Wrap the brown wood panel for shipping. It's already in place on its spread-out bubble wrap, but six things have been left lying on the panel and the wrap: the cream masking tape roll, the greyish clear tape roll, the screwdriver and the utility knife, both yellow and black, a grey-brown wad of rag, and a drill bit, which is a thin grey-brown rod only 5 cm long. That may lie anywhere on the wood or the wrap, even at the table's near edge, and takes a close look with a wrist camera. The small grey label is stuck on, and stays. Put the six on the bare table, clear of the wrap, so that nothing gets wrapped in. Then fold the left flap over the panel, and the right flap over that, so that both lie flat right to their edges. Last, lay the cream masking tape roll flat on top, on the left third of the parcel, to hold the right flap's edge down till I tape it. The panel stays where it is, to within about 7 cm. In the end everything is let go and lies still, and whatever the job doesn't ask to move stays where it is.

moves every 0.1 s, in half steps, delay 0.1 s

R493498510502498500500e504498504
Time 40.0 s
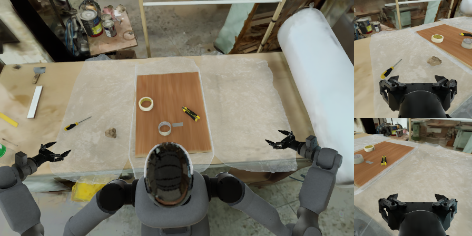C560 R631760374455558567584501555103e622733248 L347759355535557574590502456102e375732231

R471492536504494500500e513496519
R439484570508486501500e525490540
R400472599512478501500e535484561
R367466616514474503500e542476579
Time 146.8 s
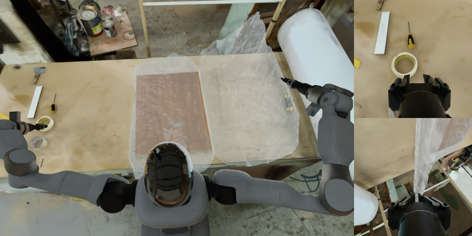C560 R630698422470547583411454494009e627673274 L292782395496586551600500507039e357688300

R412428491
R402432491500496500492e437412485
R398438490e423400486
R412460491498498498492
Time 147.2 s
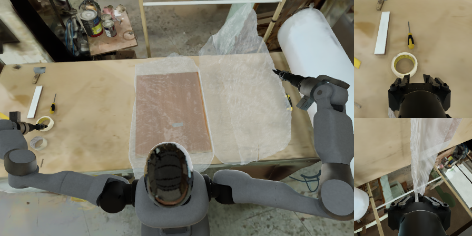C560 R612682420468546583412453493009e617658270 L292782395496586551600500507039e357688300

R424476494
R430482495498496500492e440444495
R450488496e442446500
R452494496
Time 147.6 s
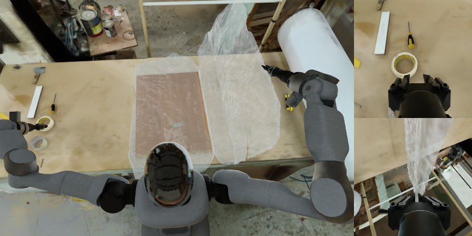C560 R597674419467545583412453491009e606646268 L292782395496586551600500507039e357688300

R436494495498498502492
R424488494
R444494496e450466498
R444498496498498502492e446464500
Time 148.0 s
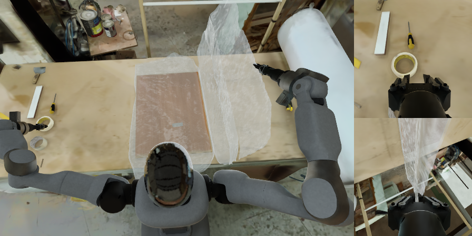C560 R586671418466545583413452490009e598640267 L292782395496586551600500507039e357688300

R434502497
R424504496498496502492
R444506496
R444508498
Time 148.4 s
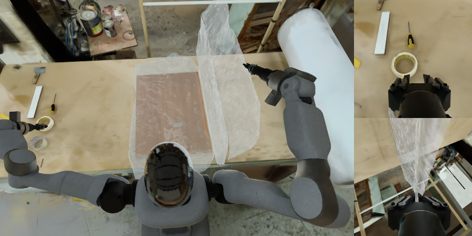C560 R574670417464545582414450490009e589635266 L292782395496586551600500507039e357688300

R430508497500498502492e454478499
R420510496e452478498
R444510496
R444514498
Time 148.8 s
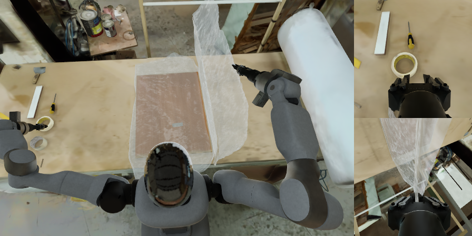C560 R562671416463544582415449489009e582632265 L292782395496586551600500507039e357688300

R434518497498498500492
R424520496
R446518498e504500504
R446522498e514502505
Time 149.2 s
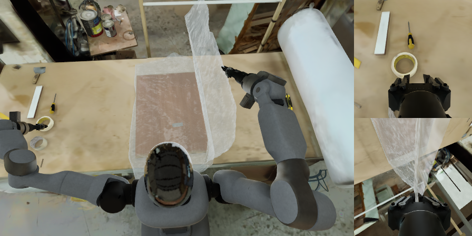C560 R550673415463545581415449489009e576630265 L292782395496586551600500507039e357688300

R434526497500496502492
R424528496
R448524498
R448526498498498498492e507498515
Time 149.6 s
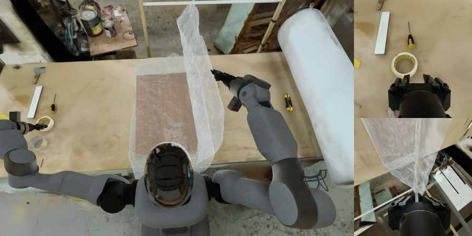C560 R539678414462544581415449488009e576630265 L292782395496586551600500507039e357688300

R438534497e511498519
R428540497
R450528498498496498493
R452530498e504494522
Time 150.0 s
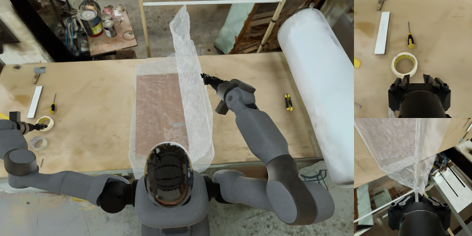C560 R528684414461545580415449487009e576629268 L292782395496586551600500507039e357688300

R442536498498498496492e504494530
R432540497498498494492
R450530498
R454534499500498496492e503494534
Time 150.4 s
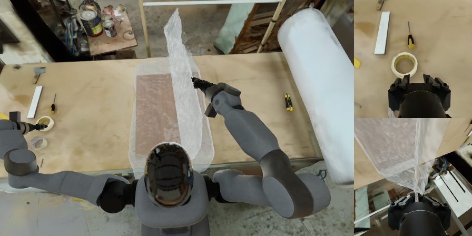C560 R517690413462547580413452487009e574627273 L292782395496586551600500507039e357688300

R446540498500500494492e507494545
R436546497500498494492
R452532498
R456534499498498494492e495494544
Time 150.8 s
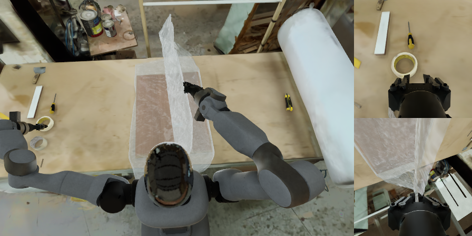C560 R508698413464548580411456487009e572625280 L292782395496586551600500507039e357688300

R448542498499500492492e494494556
R438550497499498492492
R456536499500498494492
R458536499501498492492e490498555
